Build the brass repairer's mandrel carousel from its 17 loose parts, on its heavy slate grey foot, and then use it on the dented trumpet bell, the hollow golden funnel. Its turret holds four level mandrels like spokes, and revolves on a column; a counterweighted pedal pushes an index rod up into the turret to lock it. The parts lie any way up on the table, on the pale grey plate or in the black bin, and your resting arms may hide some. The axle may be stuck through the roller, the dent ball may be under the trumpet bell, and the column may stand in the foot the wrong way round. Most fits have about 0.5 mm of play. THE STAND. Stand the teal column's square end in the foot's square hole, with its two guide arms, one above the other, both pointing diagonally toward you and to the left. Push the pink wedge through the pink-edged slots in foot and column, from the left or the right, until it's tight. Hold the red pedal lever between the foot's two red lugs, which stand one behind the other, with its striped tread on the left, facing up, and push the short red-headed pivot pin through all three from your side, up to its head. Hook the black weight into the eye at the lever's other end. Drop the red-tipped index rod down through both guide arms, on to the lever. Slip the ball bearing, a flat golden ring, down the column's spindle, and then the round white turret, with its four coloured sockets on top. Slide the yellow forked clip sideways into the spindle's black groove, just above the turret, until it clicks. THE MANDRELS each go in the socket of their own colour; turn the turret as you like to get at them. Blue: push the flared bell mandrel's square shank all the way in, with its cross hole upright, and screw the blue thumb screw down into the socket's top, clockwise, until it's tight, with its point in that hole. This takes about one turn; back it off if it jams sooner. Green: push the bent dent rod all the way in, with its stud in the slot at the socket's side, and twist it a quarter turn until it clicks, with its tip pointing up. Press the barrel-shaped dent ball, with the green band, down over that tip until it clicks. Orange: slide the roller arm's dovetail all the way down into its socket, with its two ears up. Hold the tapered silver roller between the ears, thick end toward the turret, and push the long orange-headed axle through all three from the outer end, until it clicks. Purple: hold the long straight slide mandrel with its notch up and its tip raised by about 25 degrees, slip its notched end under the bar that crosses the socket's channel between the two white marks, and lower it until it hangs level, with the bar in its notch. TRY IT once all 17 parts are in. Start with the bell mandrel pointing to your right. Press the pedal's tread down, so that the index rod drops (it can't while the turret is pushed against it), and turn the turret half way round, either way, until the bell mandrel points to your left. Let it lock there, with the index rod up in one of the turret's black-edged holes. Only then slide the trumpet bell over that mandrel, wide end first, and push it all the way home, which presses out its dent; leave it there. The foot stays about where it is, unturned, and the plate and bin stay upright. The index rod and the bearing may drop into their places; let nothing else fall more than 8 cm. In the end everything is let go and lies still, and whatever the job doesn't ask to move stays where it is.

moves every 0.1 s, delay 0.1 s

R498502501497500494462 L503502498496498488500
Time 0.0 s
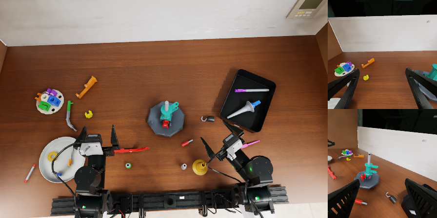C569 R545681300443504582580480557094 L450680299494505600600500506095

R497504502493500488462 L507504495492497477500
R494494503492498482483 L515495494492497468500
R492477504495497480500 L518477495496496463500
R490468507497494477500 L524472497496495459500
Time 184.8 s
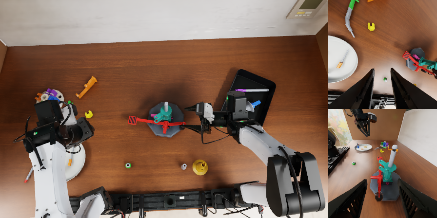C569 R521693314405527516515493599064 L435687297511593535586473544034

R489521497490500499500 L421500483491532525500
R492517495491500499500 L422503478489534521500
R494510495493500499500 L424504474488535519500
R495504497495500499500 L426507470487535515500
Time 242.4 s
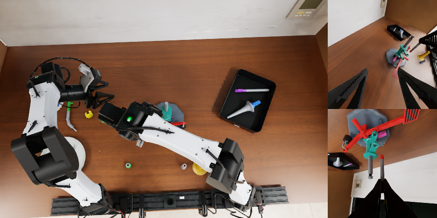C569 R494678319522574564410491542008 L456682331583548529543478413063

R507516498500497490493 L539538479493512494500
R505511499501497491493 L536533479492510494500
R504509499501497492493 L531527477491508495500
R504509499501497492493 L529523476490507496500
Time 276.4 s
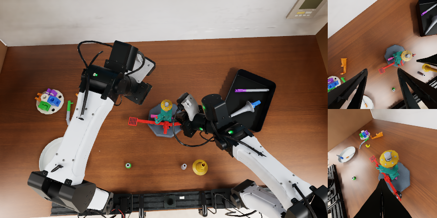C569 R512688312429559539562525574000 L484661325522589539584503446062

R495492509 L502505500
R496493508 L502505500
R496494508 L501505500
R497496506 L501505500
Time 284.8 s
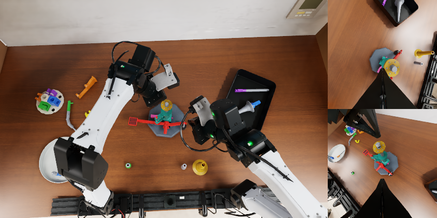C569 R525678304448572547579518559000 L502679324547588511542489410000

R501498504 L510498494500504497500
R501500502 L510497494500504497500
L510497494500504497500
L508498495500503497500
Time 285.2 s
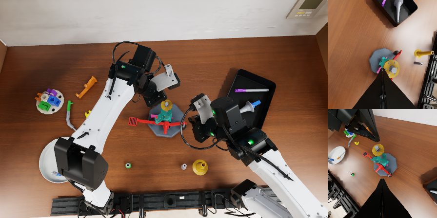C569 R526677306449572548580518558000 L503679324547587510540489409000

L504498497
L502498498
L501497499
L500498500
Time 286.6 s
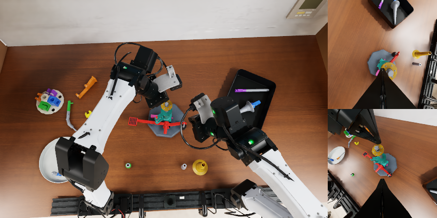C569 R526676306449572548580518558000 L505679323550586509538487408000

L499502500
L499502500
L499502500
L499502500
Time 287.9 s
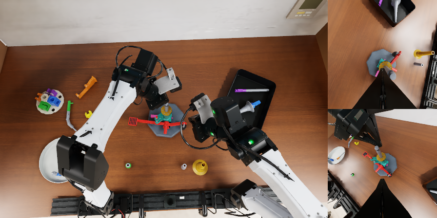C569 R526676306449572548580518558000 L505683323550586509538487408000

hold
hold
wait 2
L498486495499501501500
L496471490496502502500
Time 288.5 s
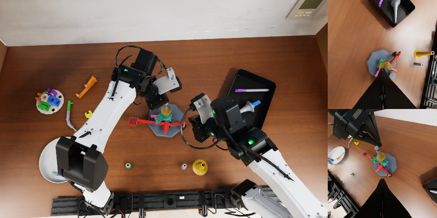C569 R526676306449572548580518558000 L505682322550587508538487409000

L484458505502499500500
L475454523509496496500
L452475531508491497540
L433489533506488499540
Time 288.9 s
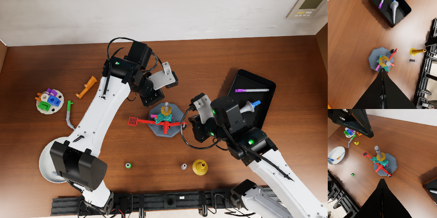C569 R526676306449572548580518558000 L499672323548587510540488409008

L425499529505487500539
L424505524504487500517
L425511517503487500508
L425515514502487500500
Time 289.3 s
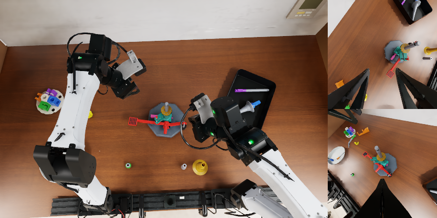C569 R526676306449572548580518558000 L473672333545586523557492418055

L424516510502487500500
L423517508502487500500
L423520504501487500500
L424523502500488500500
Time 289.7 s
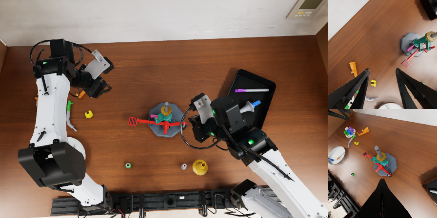C569 R526676306449572548580518558000 L447676337538586534571496430055

L424528498499488500500
L424533496498487499500
L423536492498487499500
L424536490498487498500
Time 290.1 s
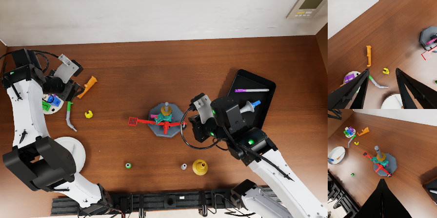C569 R526676306449572548580518558000 L420681336529585543582501443055

L425537486498487498500
L426538484498487498500
L428537483499488498500
L430536482499488498500
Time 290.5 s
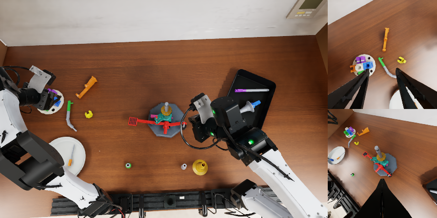C569 R526676306449572548580518558000 L395690331520586547591501458055

L436533486500489499500
L442530490501490500500
L454529498501492500500
L463531503501493499500
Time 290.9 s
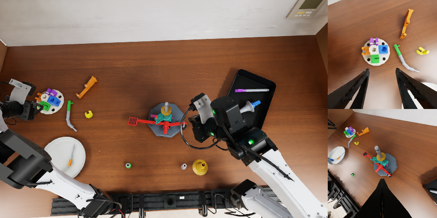C569 R526676306449572548580518558000 L375700325513586549596502471055

L482534508499497497500
L497535510498499496500
L500526508498499496500
L501518505498499496500
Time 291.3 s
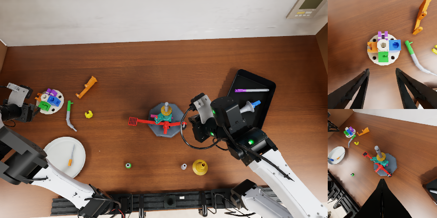C569 R526676306449572548580518558000 L369707327511586551596503473055

L502517502497499496500
L502517502498499496500
L502516502498499496500
L502516501497499496500
L502514501498499496500
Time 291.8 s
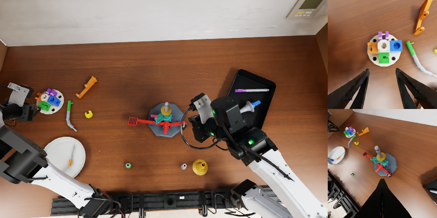C569 R526676306449572548580518558000 L369709327512586550596502473055

L500507502
L499499502
L498496502
L498496502
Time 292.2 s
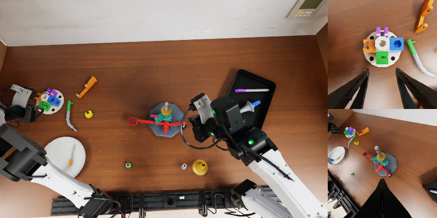C569 R526676306449572548580518558000 L370712327514586549597499474055

L499497501
hold
hold
hold
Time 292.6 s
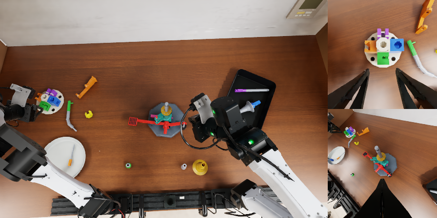C569 R526676306449572548580518558000 L370712328514586549597499474055

hold
L501509505
L503516509
L503518510
L506519507
L505518505
L505517503
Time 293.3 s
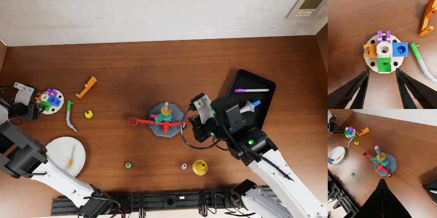C569 R526676306449572548580518558000 L370715332513585550596501474055

L506518501
L506516499497500498500
L506517498497500498500
L505517499
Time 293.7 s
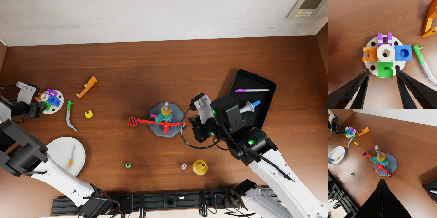C569 R526676306449572548580518558000 L370717333514585551596500474055

L505516500
L505515500
L504513499
L504512497
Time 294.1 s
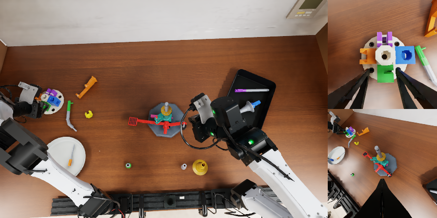C569 R526676306449572548580518558000 L371720335514585551596500473055

L504511496
L503509496
L503509496
L503509496
L504509496
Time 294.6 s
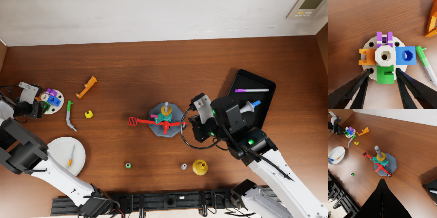C569 R526676306449572548580518558000 L371720335514585550596500473055

L503507496
L501504497
L500502498
hold
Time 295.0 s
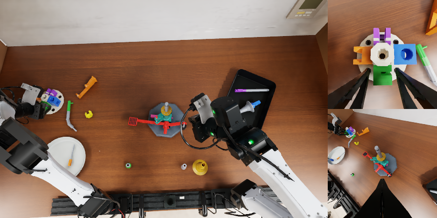C569 R526676306449572548580518558000 L372722334515586549596499473055

hold
hold
L500500500500500500460
L500500500500500500460
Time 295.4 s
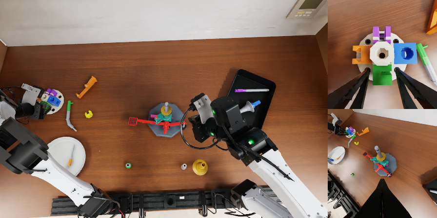C569 R526676306449572548580518558000 L372722334515586549596499474045

L500500500500500500465
L500500500500500500471
L500500500500500500471
L500500500500500500471
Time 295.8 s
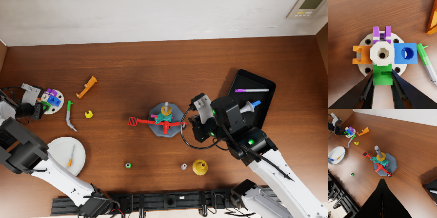C569 R526676306449572548580518558000 L372722334514586549596499474030

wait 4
R499503491490504507540 L502483496498498498490
R498506482479507514540 L504467492496496497490
R498506481472511519540 L517451499495495498490
R496504482468513521525 L528438509497495502490
R495502484466515522515 L543430520498496505490
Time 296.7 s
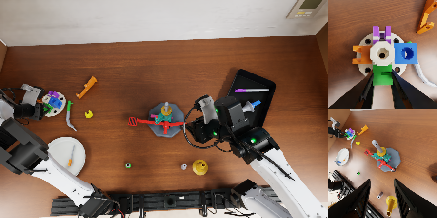C569 R527679302447575539582535545055 L377719330520589541597489477030

R494498487464515523500 L555425528501496507490
R493492491465516524500 L563427525502496506490
R493488494465516524500 L567435517501494505490
R493485497464516524500 L568444509499493504490
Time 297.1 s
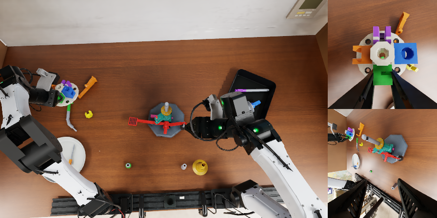C569 R528681298439576522579560512064 L397704338516592535597492477030

R493482500464516524500 L568448505499492504490
R495480506465516524500 L569449502501491505490
R496478511466515524500 L569449499502491505490
R499477519469515524500 L568449494503490506490
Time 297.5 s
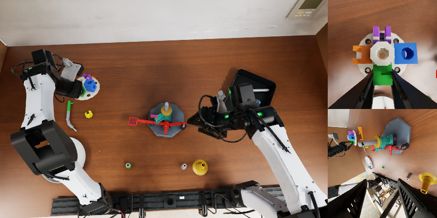C569 R528678299428568509564571472064 L423695340513595528597493479030

R502477524471514524500 L567450491504490506490
R505479528475513522500 L566452486506489506490
R506481530478512521500 L564453483508488505490
R507484530482510518500 L562453479509488504490
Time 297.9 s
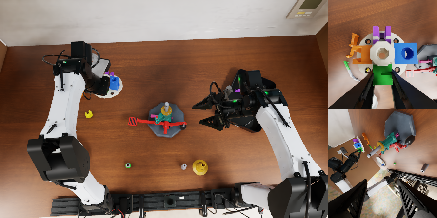C569 R531673308417556504543568441064 L450686337507596527598498481030

R509487530485509517500 L561452477511487504490
R510492530490507514500 L559453474513487503490
R510496528492506511500 L558452472515487501490
R506496517495504508500 L556451470517487498490
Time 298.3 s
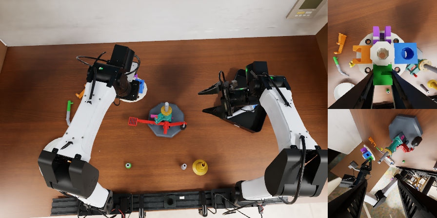C569 R534671319411546505528563428064 L476678329503595531599502484030

R501495508497502506500 L556451469518487496490
R499493502499501505500 L559454469519491493490
R498494501499500505500 L560455470520495490490
R498495500499500505500 L540469480517495491490
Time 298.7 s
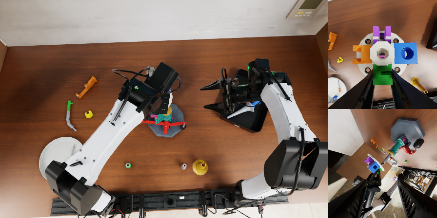C569 R536671322410544506525562426064 L500671316504592539599502486030

R498495501499500504500 L519484489513495493490
R499497501499501503500 L497495496509494497490
R500498501 L489498500507494500490
L489492501507496500490
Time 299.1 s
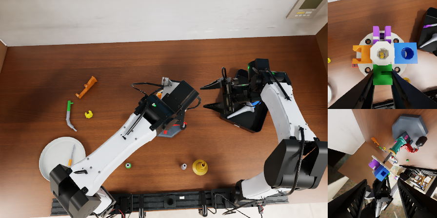C569 R535670322409541506523562425064 L510673311508589545599498487030

L490491499506497500490
L490491500505497500490
L491490500504497500490
L491490501504498500490
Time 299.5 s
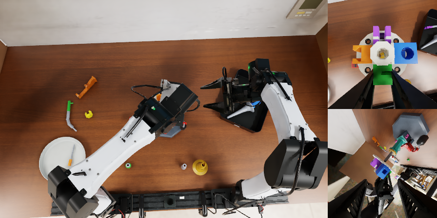C569 R535670322409541506522562424064 L509674311508588547599498488030

L491490501504498500490
L491490500504498500490
L491490500504498501490
L493490501503498500490
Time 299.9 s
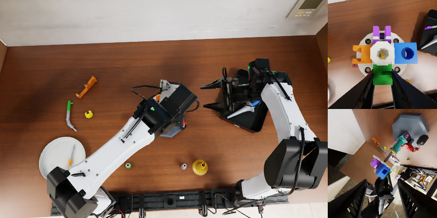C569 R535670322409540506522562424064 L509674311507588548599498488030

L495490502503498500490
L497490502503499499490
L499490502503499499490
L500492502
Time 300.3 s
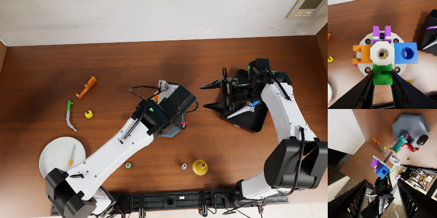C569 R535670322409540506522562424064 L507673311506587549599500489030

L501495502
L501496502
L501496502
L502496501
L502497501
L502497501
L502497501
L501497501
